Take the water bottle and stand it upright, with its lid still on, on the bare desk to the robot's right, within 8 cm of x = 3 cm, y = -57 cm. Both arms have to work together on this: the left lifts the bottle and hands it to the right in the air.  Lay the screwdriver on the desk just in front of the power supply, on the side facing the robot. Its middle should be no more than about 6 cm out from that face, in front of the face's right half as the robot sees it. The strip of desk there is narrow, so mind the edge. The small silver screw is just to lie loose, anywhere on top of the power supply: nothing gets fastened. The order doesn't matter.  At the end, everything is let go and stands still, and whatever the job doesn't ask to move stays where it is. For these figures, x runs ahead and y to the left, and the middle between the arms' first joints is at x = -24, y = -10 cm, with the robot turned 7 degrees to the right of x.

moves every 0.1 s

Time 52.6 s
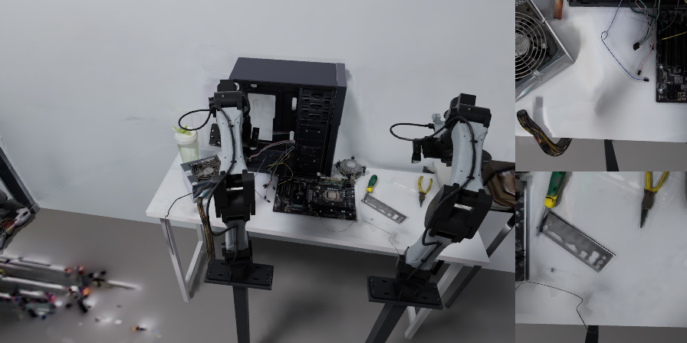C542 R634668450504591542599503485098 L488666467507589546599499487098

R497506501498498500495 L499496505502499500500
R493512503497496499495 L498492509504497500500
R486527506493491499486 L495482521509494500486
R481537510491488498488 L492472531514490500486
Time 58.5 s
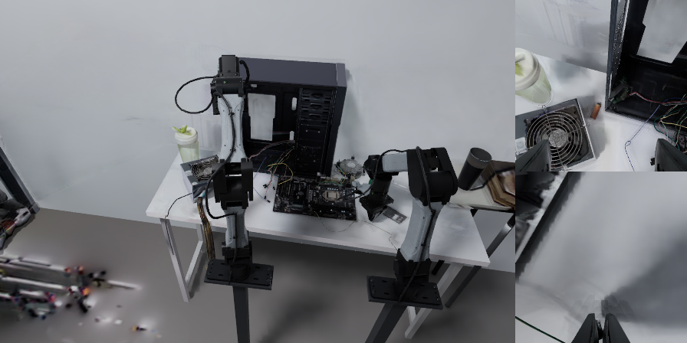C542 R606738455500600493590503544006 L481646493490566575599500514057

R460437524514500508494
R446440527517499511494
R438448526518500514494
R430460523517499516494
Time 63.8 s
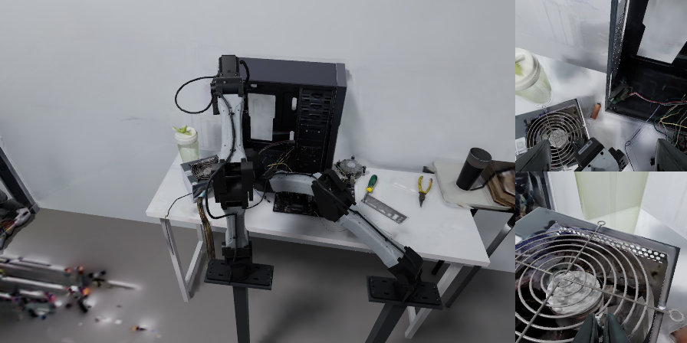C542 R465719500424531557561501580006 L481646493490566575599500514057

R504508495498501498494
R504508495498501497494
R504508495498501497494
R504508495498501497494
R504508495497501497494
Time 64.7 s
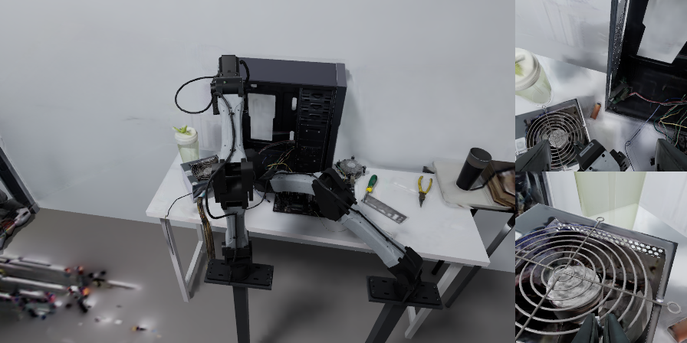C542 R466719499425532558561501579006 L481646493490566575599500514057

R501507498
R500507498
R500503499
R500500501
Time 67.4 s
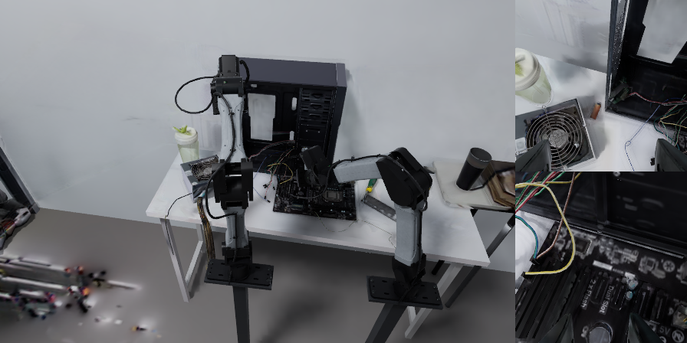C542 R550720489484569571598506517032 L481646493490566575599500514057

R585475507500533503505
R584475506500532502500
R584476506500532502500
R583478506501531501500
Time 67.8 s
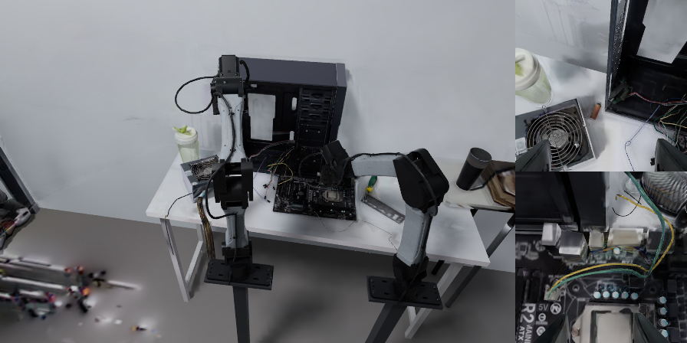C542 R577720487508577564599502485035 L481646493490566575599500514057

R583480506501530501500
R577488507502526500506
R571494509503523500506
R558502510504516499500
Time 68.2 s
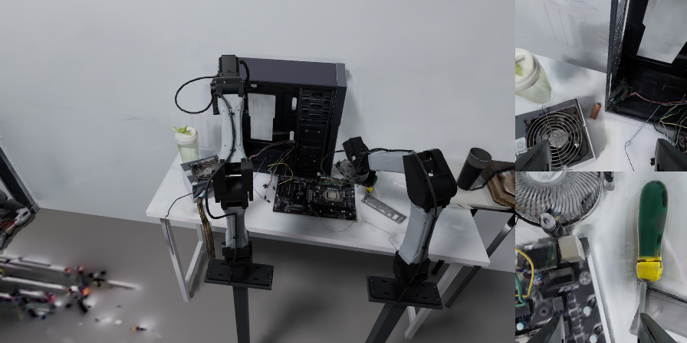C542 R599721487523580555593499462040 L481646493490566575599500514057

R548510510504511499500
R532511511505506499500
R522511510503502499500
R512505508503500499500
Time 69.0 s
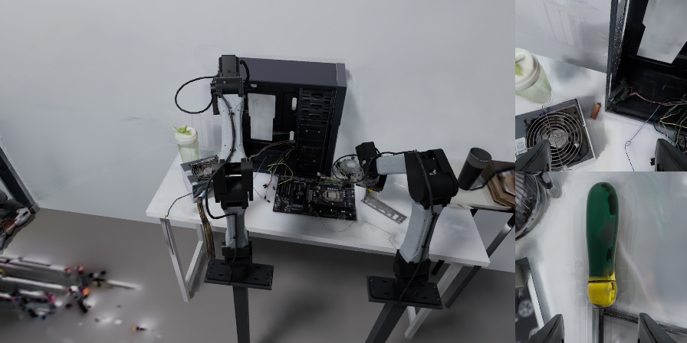C542 R611728488527580553589500454040 L481646493490566575599500514057

R506493509504501498500
R506493508504501499500
R505494506503501499500
R504496504
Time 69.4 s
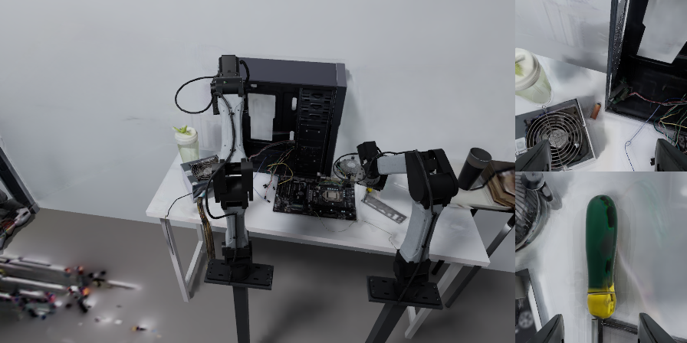C542 R612727489528579555589501454040 L481646493490566575599500514057

R502496503
R501497502
R500497502
R500498502
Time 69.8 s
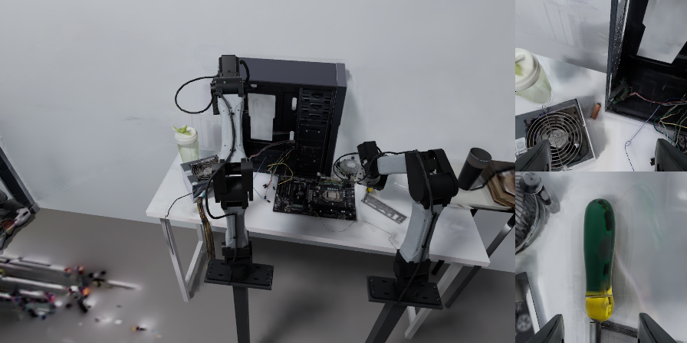C542 R612727489529578555589500454040 L481646493490566575599500514057

R500498502
R500498502
R500498501
R500498501
R499498501
R499498501
R499498501
R499498501
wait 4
R500507502
R501513503
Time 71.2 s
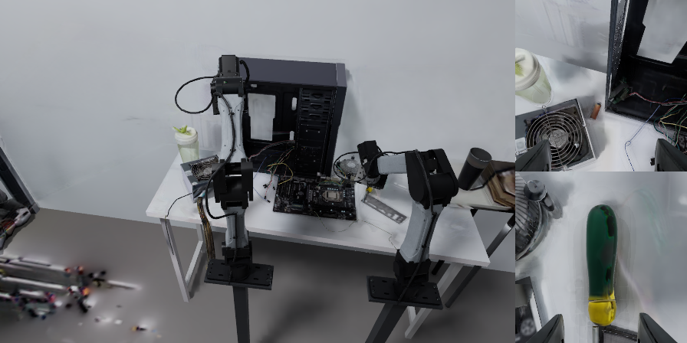C542 R612726491528577557589501454040 L481646493490566575599500514057

R502523504
R504531501497501499500
R505533497496501499500
R504528494495500499500
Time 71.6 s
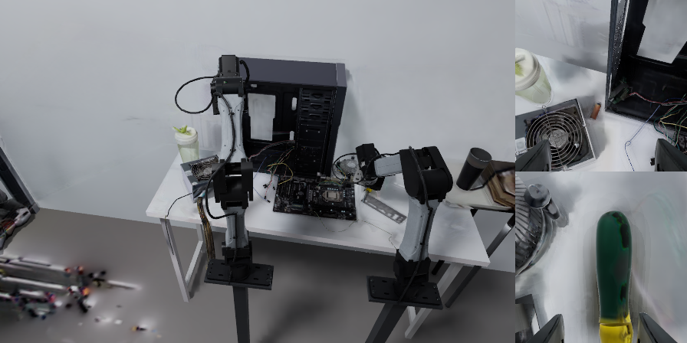C542 R612731494529576558588503453040 L481646493490566575599500514057

R505525492495500499500
R505524491496500499500
R504524491496500499500
R504525489495500499500
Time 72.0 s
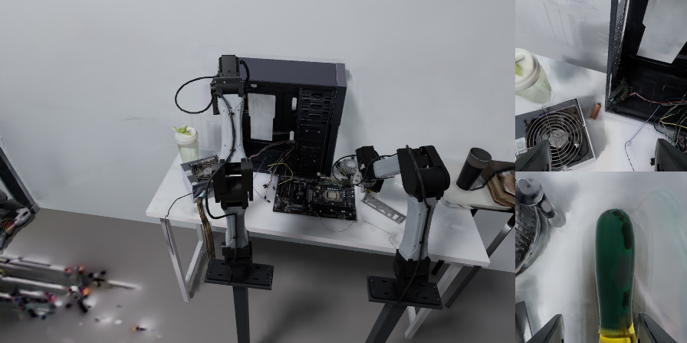C542 R613734495529576559588503453040 L481646493490566575599500514057

R504523489495500499500
R504522489495500499500
R504522490495499499500
R504522490495499499500
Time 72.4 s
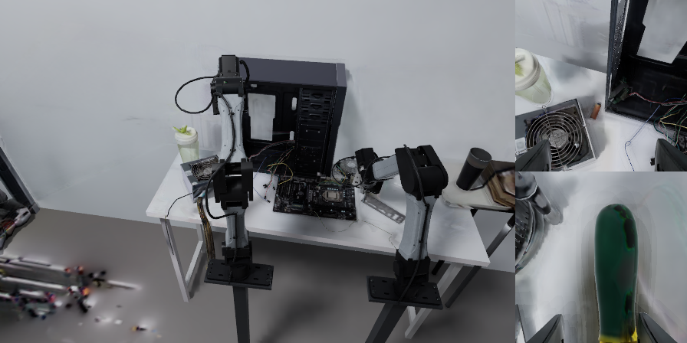C542 R613737496529576559588503453040 L481646493490566575599500514057

R503520488495499499500
R502517488495499500500
R502516488495500500500
R502515489495500500500
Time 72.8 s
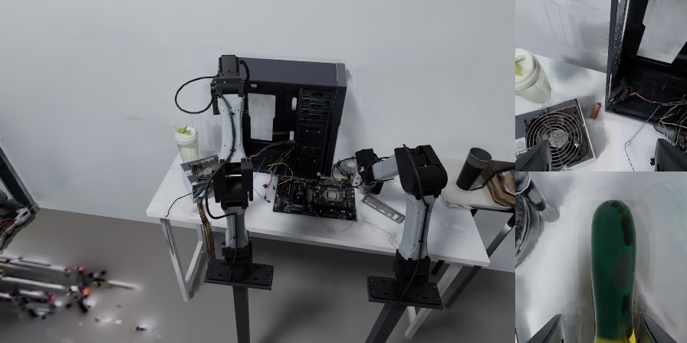C542 R613738496529576558588502453040 L481646493490566575599500514057

R502515489495500500500
R502513490496500500500
R501508493
R499504497
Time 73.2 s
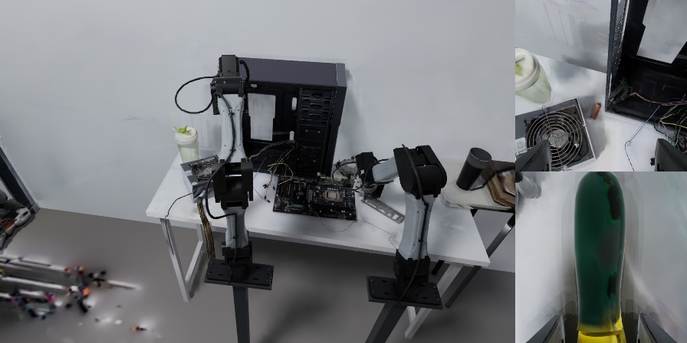C542 R614741493530578555588500452040 L481646493490566575599500514057

hold
hold
R499500500500499500460
R499500500500499500460
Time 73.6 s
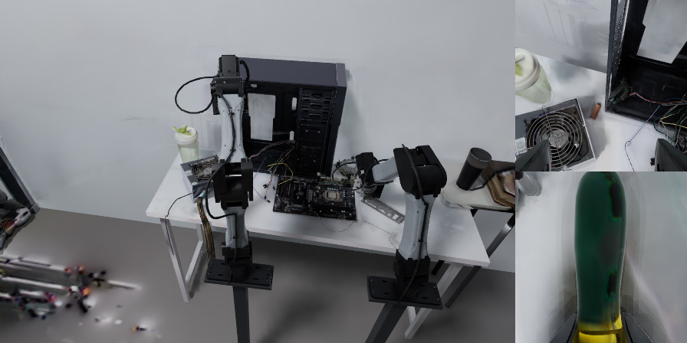C542 R614741493529578555588500453023 L481646493490566575599500514057

R500500500500500500478
R500500500500500500478
R500500500500500500478
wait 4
R500494500
R499489500
R494475497 L504505498497501498500
R489460495 L508510496494501497500
R476444493504499501490 L517521490488503493500
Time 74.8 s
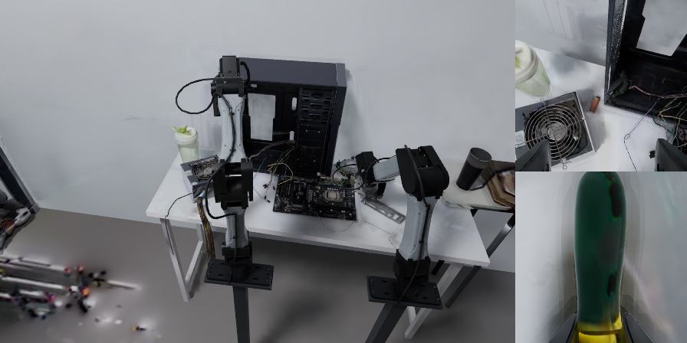C542 R614741488530582549588496453023 L481647492490568573599500514057

R464429497509499502490 L525528488484505489500
R451426496514497505490 L534538487478507485500
R445430493516496508490 L540544486475508482500
R439447483515492511490 L544548485473509480500
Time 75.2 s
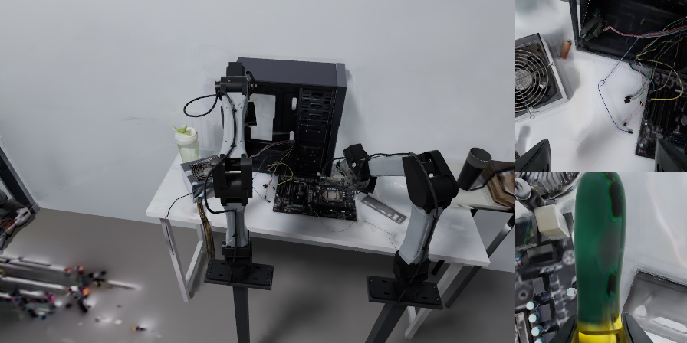C542 R597725482522581554593500462023 L492660484505586551599489508057

R436461477514488514490 L546548483472509479500
R434474469513485516490 L547553481470509479500
R431482466511483517490 L548555480469509479500
R429484464510482517490 L549554478469509479500
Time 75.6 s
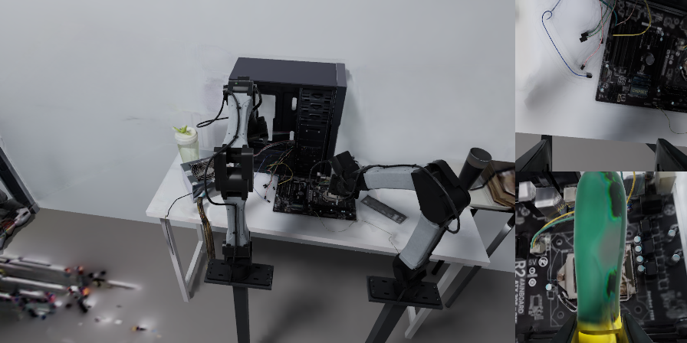C542 R575720472499576565597517482023 L505676477526594522596473504057

R429483463510482518490 L549551477469508479500
R430482463510481518490 L549548478473507481500
R430482463509481518490 L548546480477505484500
R437483466507483517490 L543539485484503488500
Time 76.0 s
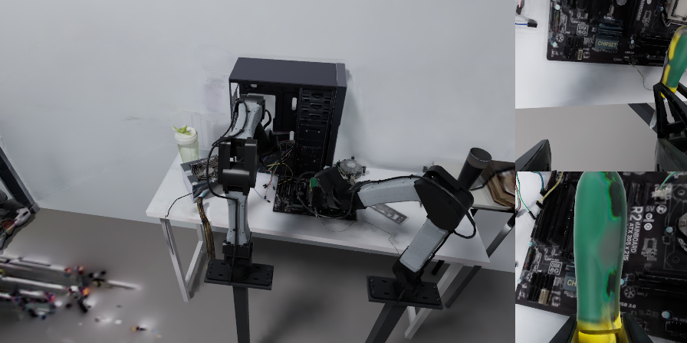C542 R553719461474568569595531505023 L517690470540592496592460505057

R444484468506485515490 L538533488489501491500
R460487477505490512490 L529524491492499494500
R471490483503493509490 L521517492493498497500
R485495491501497505490 L512509496495497498500
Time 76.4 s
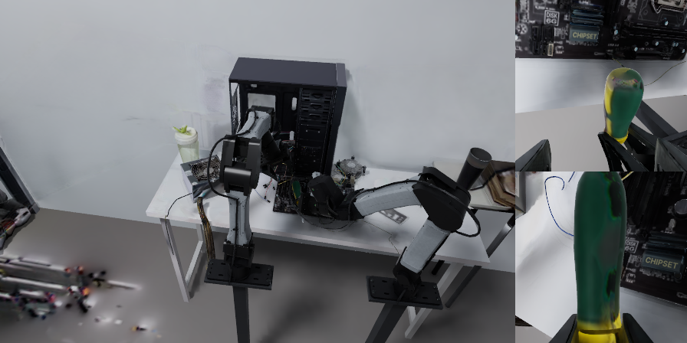C542 R538716453455559567588542522023 L527699467545589489589456506057

R492496495500499503490 L507506497496498498500
R495495498 L504504498496498498500
R495494498 L503503499497499498500
R495494498 L503502499497499498500
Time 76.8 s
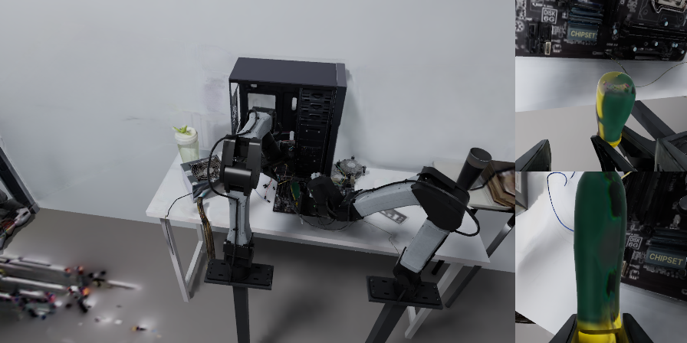C542 R537716452454559566588543522023 L528699467545588489589455507057

R495494498 L503503499498499498500
R496494499 L502503499
R498494500 L502502499
R498494501
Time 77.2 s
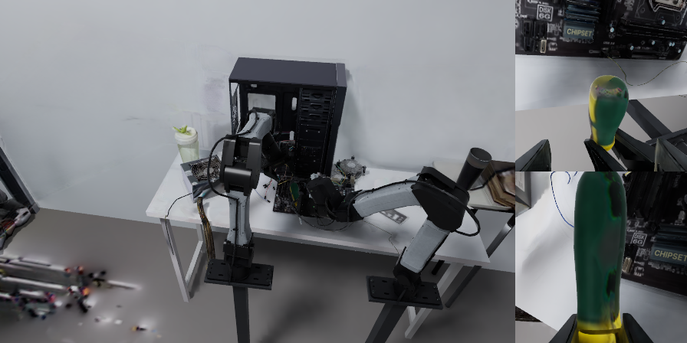C542 R536716451454559566587544522023 L528700467547588488588454509057

R499494501
R499495501
R499495502
R499495501
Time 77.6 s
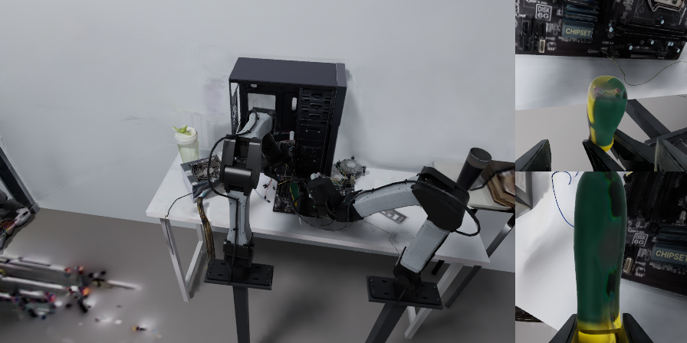C542 R536716451453559566587544522023 L529700467547587488588454509057

R500495501
R500495501
R500496502
R500496501
R500496501
R500496501
R499497501
hold
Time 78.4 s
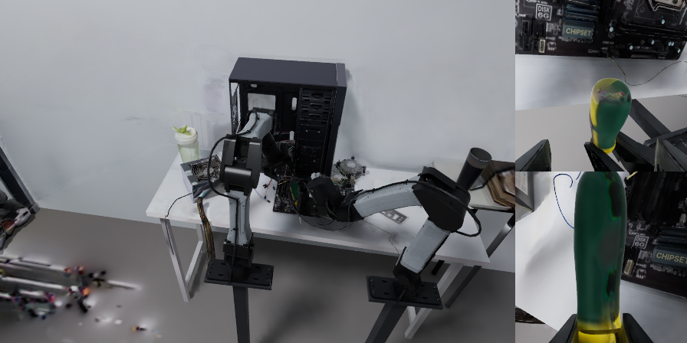C542 R536715451453558567587544522023 L529700467547587488588454509057

hold
hold
hold
hold
hold
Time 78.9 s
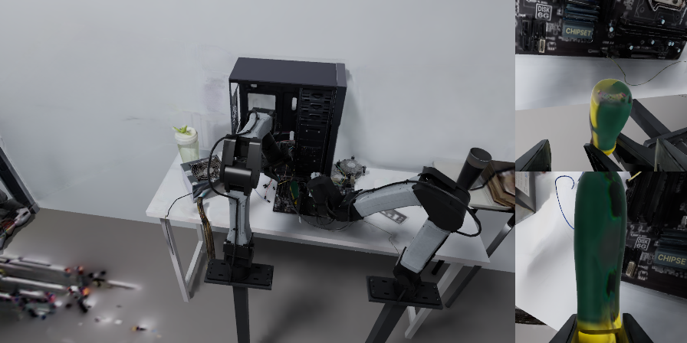C542 R536715452453558567587545522023 L529700467547587488588454509057

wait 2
L503505500
L507510500
L510516497498500501494
L511517495498500501494
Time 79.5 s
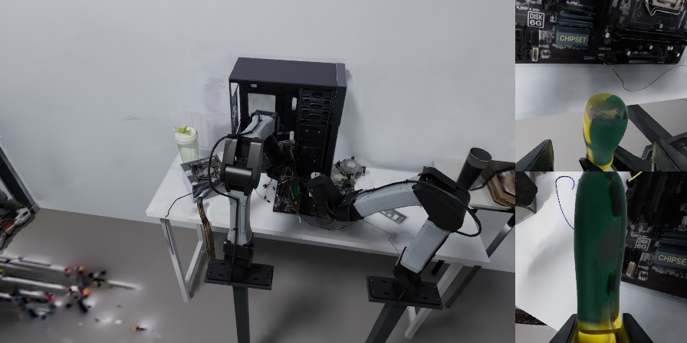C542 R536714452453558567587545522023 L531702467547587489588453507054

L509516495
L505512496
L503510497
L503509497
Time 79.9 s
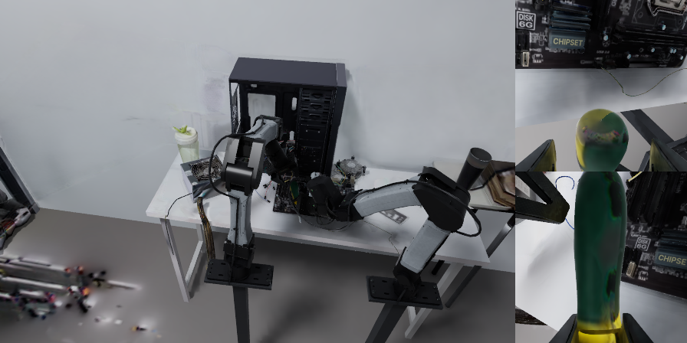C542 R536714452453558567587545522023 L534707467547587488588453508052

L503510497
L502510497
L500507497
L501507497
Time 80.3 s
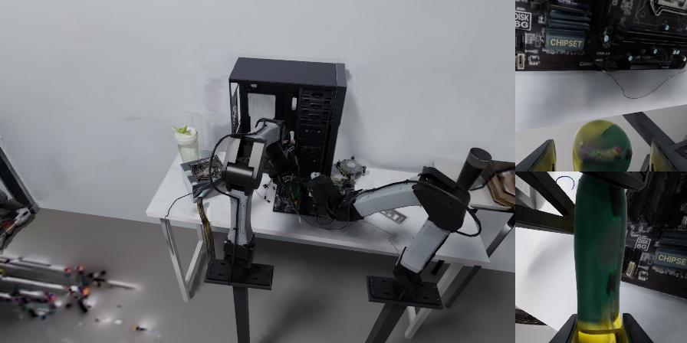C542 R536714452453558567587545522023 L536709466547587488588454508052

L502508498
L501507498
L499505497
L498503498
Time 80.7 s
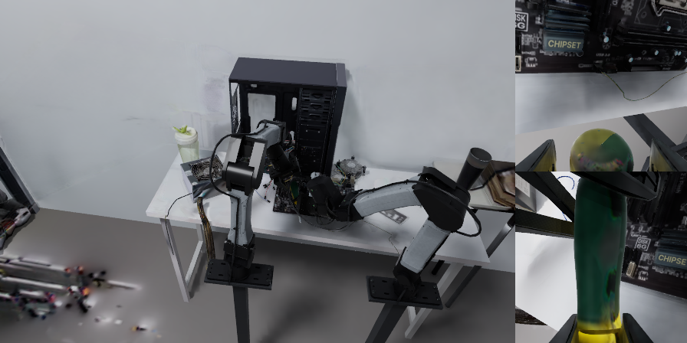C542 R536714452453558567587545522023 L536710466547587488588454508052

L498502499
L498502499
L498502499
L498502499
hold
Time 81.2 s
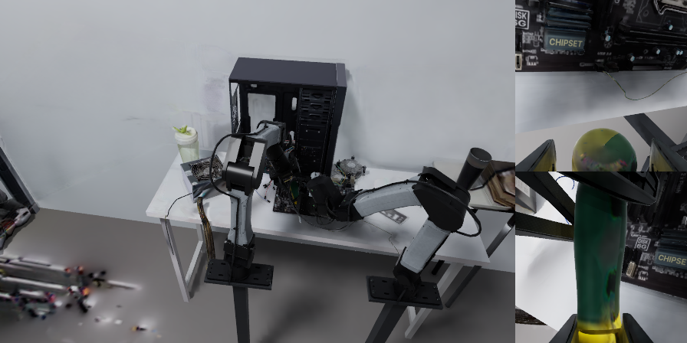C542 R536715452453558567587545522023 L536711466547587487588454509052

hold
L499500500500500501460
L499500500500500500460
L499500500500500500470
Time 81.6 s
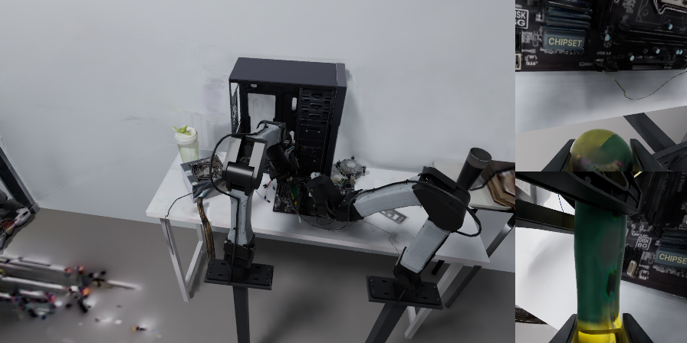C542 R536715451453558567586545523023 L536711466547587487588454509029

L498500500500500501472
L498500501500500501472
L499500501500500501472
L499500501
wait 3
R501501501500500500529
R501501500500500500529
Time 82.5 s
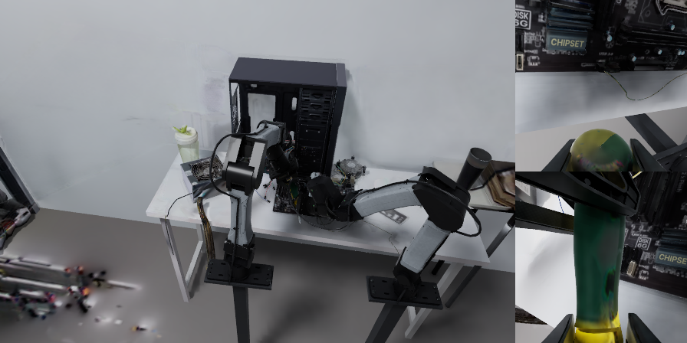C542 R536715451453558567587545523028 L536711466546588487589454509029

R500501500500500500522
L502496500
L503495500
L503495500
R502498495 L503495500
R504495492 L503495500
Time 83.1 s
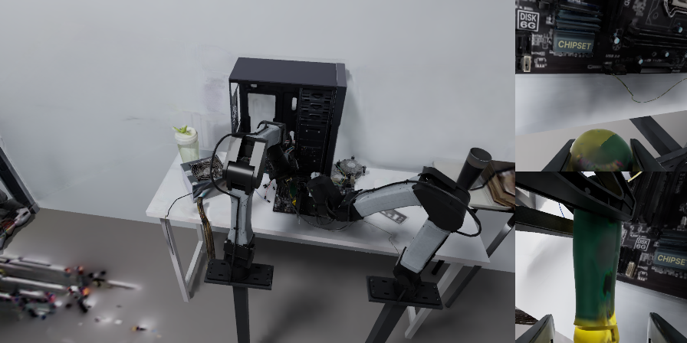C542 R536714452453558567587544522050 L535712466545589487589456509029

R512489487502498500500 L501494503
R519483483504496500500 L498494507
R530484484509492499508 L491496512501503500490
R537489487513488497508 L485500517500506501490
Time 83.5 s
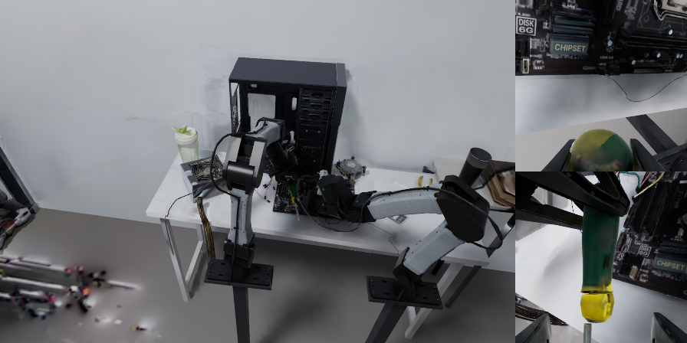C542 R542706448449550569584547528056 L534709468546588487589455508029

R542494496518482496514 L478507520501514505490
R543496502523477495511 L474511521502522508490
R541500503526472493515 L469514521504530512490
R536504499527468491510 L465517520506536514490
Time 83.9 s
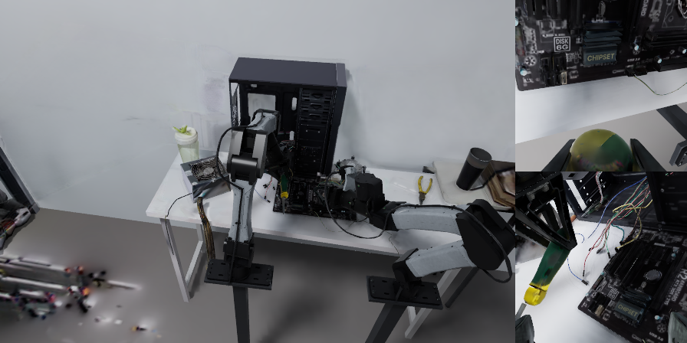C542 R560700455440530575579538548075 L527710474536591478592461491029

R531504494527465491515 L462519519506539516490
R527503490527462492511 L460519518506541517490
R523502492524462493513 L458519518506542517490
R520504493520463494508 L456519518505542518490
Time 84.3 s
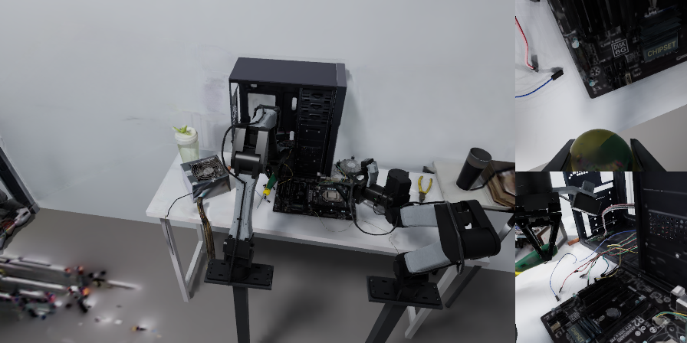C542 R575697462426513566567516572093 L518715480515595474585475455029

R515497498516468496507 L455518517504542519490
R513485504515473498500 L455517517503542520490
R507485504510480499500 L454517516502541520490
R504490503505486499500 L454517518502540520490
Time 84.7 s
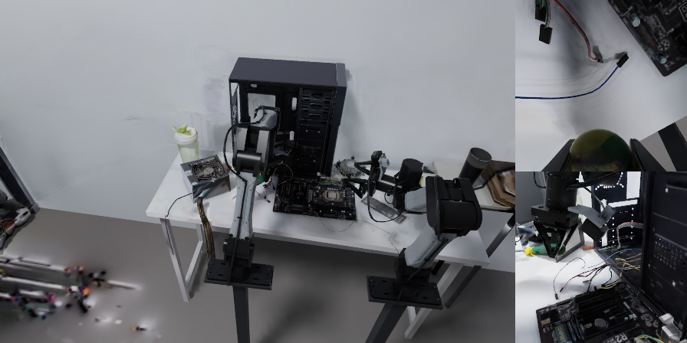C542 R581693467415507552552504585097 L507718485491597478564489424029

R500496498502491500500 L453521513501535518490
R500501496501494500500 L452526504498530518490
R500504495500495500500 L454528494496522515490
R500504496500497500500 L459524491497516511490
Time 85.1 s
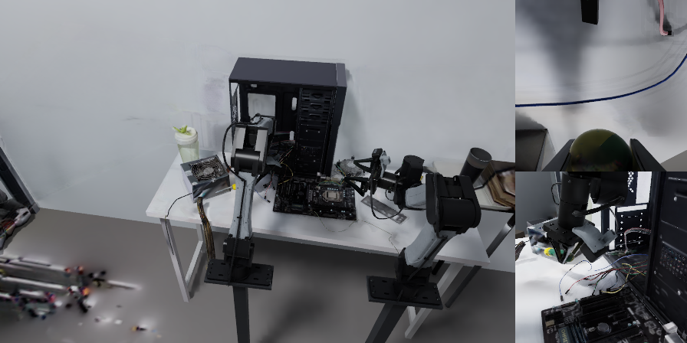C542 R581691467412506548548503588097 L496728488475596484542496410029

R500503496 L467515490498510508490
R501504497 L475507491500506506490
R501504497 L483498495502504505490
R500504498 L488494496502503505490
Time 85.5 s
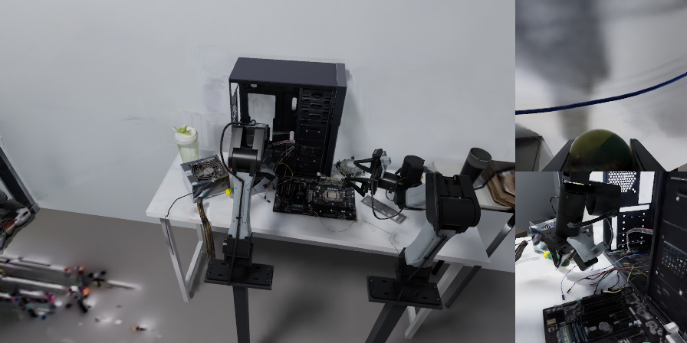C542 R581692467412506547547502588097 L491733486472595483538495408029

R499502498 L491493497502502505490
R500502498 L491494498502502504490
R500502499 L492494498502502504490
R500502499 L492494498501502504490
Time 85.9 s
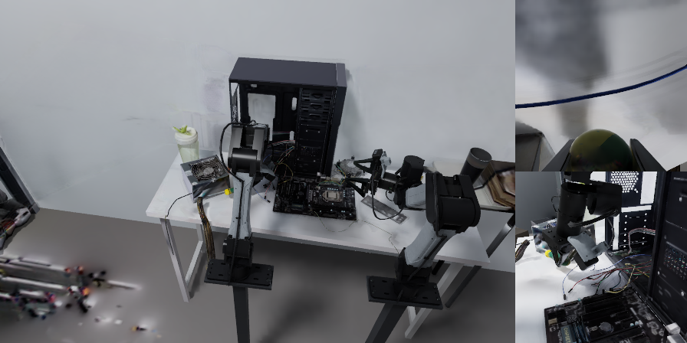C542 R581692466411506546546502589097 L490732486471594485537496407029

L493494499501501504490
R500502499 L495497499
L497499499
hold
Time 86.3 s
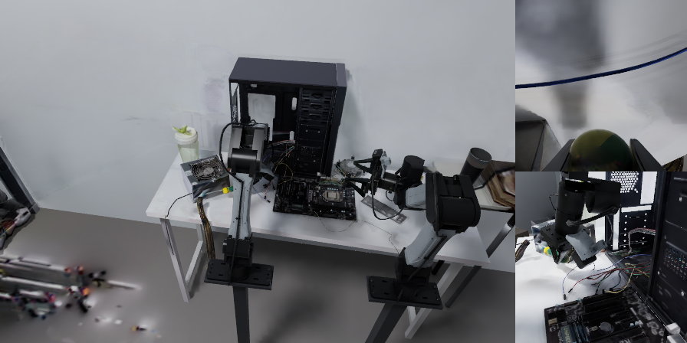C542 R581692466411506546546502589097 L488731486468594486536498407029

hold
hold
hold
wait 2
L498505501
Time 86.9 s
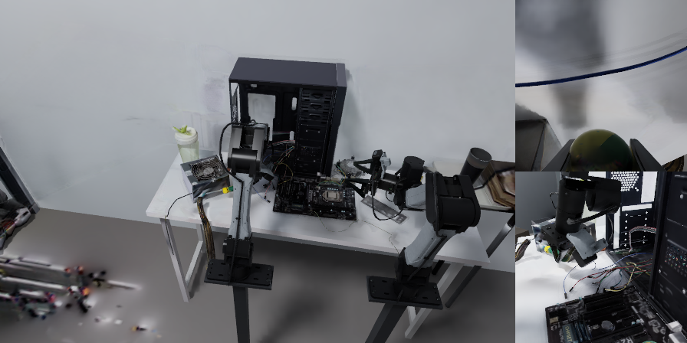C542 R581692466411506546546503589097 L488731486468594486536498407029

L496510502
L494515502
L494517500
L495518499
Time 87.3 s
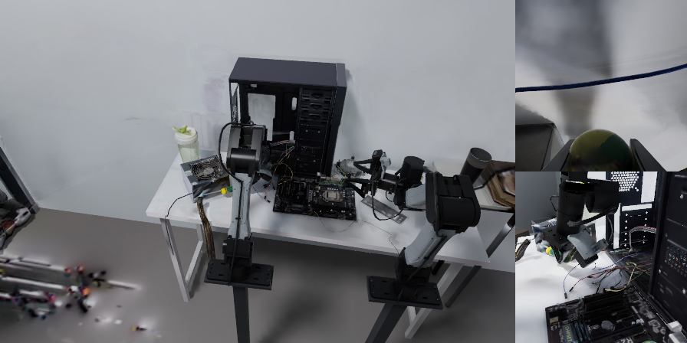C542 R581692466411506546546503589097 L487733487469594488537500407029

L496517498497501500490
L497518497496501500490
L498519496496501500490
L499521496495501500490
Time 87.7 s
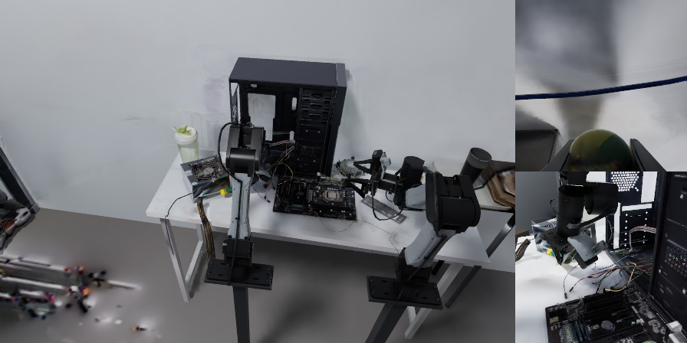C542 R581692466411506546546503589097 L486735488469594490536502407029

L500519495495501501490
L500520495495500501490
L500520495495500501490
L500519495495500500490
